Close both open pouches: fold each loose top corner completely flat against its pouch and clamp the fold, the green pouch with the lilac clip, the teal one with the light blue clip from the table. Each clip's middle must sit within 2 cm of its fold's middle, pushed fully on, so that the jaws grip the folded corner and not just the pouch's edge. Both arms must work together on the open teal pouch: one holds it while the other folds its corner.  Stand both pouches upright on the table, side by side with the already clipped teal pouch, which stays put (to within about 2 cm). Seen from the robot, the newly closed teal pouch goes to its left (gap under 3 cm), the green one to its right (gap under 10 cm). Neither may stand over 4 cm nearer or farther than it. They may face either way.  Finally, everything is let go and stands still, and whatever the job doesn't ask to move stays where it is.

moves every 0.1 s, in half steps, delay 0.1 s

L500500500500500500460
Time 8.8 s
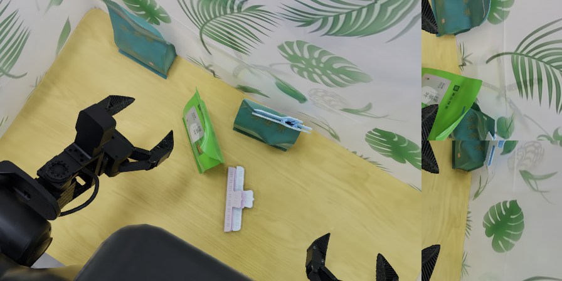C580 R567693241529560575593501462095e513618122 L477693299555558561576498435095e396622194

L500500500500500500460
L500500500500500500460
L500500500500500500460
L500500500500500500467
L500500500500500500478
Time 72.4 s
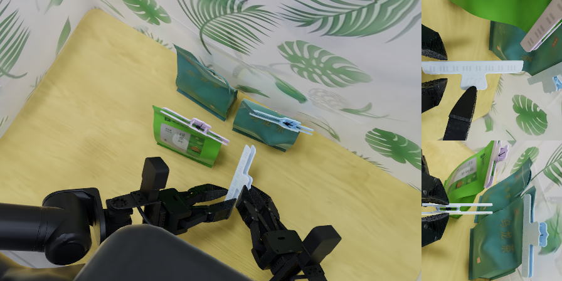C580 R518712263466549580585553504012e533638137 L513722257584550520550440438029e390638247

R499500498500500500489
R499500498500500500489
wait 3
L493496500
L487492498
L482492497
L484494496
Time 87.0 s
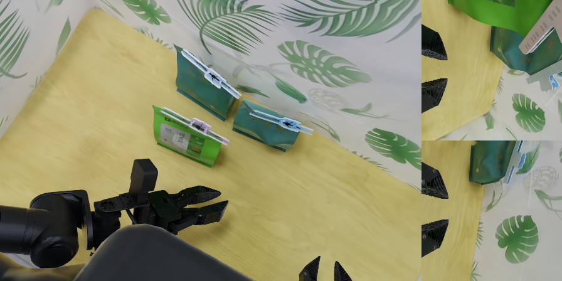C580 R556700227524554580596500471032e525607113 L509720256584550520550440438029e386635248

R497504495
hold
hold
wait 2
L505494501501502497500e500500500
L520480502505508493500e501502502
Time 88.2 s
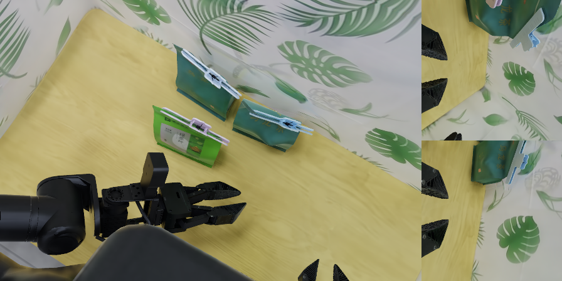C580 R555701227524554580596500471032e525606113 L521704255595532505523444421029e387635249

L547410505534542478500e508506507
L533420509537544483500e508506507
L517436513540544489500e508506507
L501452522541544495500e508506507
L485472534541540504500e508506507
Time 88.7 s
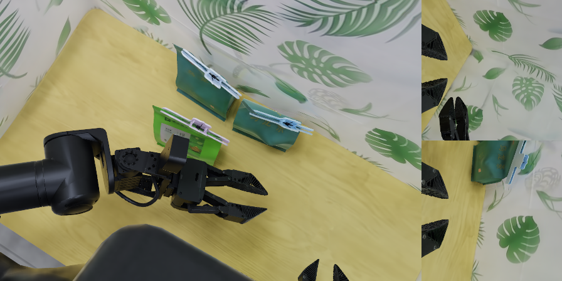C580 R555701227524554580596500471032e525606113 L526687253593524472479472406029e389637250

L472484551541534511500e508506507
L459492565540530516500e508506507
L448496578535524521500e508506507
L439496591533516525500e507504508
L432494595529510527500e506504506
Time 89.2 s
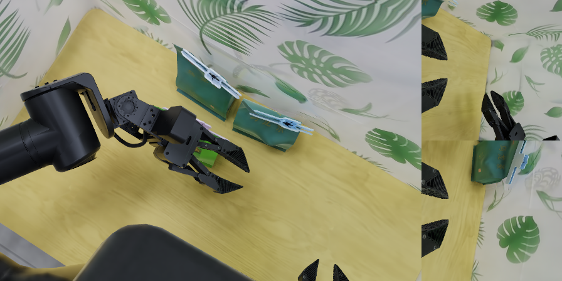C580 R555701227524554580596500471032e525606113 L513687268576552460456496410029e390638252

L431488593523504528500e506504506
L433482587519498526500e506504506
L438474580516496523500e505502504
L441474566511494519500e504502502
L455476554510492513500e503502501
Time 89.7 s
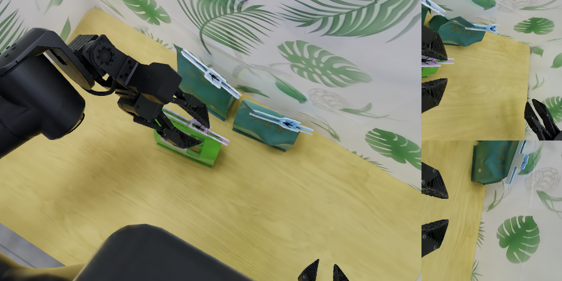C580 R555701227524554580596500471032e525606113 L495684288560574469455499411029e391638253

L466482538506494510500e502500499
L480488518501496506500e503502501
L494492510e500500500
L500496504
hold
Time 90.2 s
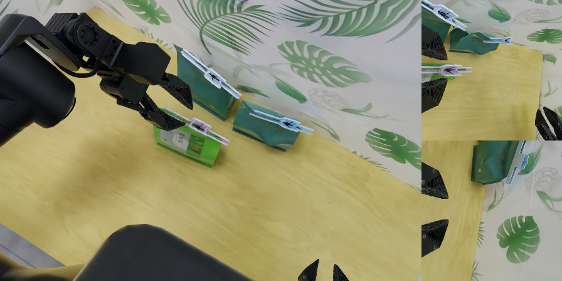C580 R555701227524554580596500471032e525606113 L490682293558577473458499409029e391638252

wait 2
L493526504
L485554506
L481558504
L485544502
L488536503
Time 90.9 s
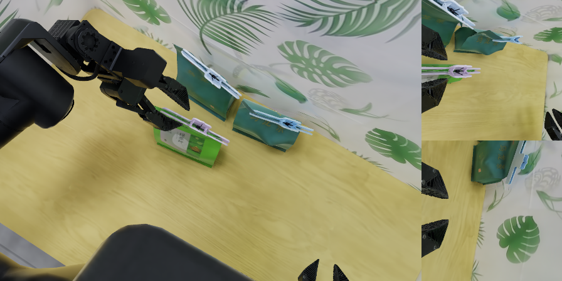C580 R555701227524554580596500471032e525606113 L488690294558577474458500409029e391638251

L487538501
L493524500500500500471
L496510498500500500471
L499502498500500500478
L499502498500500500488
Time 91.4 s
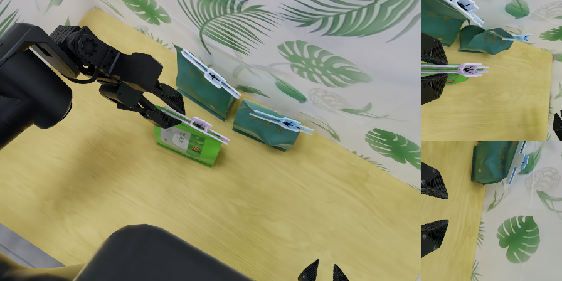C580 R555701227524554580596500471032e525606113 L487695295558577474458501409013e390638250

L499502498500500500488
L499502498500500500488
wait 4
L500490500
L500478500
L520454491500514500490
L542434480502528499490
